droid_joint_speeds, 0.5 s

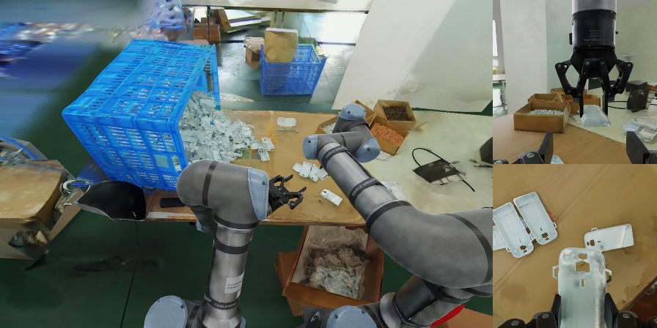R joints -79 -101 -99 -70 90 57, 566 -280 187, -1 0 -100, -73 -68 0, 41. L joints -100 -131 -130 81 50 0, 481 -149 207, 64 -77 0, -77 -64 0, 71. Camera -61 47 982, 63 1 -78, 5 -100 2

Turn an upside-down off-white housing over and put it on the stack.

[-0.01, 0.00, -0.01, 0.02, 0.01, -0.02, 0.99, -0.18, -0.13, 0.41, -0.29, 0.18, 0.00, 0.21]
